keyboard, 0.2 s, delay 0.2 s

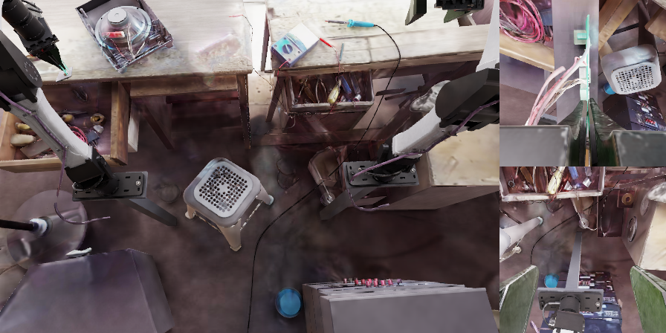R 408 516 549, -4 88 46, 100 1 7, 87. L -546 670 548, -2 100 3, 85 0 53, 1. Camera 826, -1 94 33, 100 1 0

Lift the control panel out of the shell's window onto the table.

L> a15 f7 w14 i1 q13 j8 x1
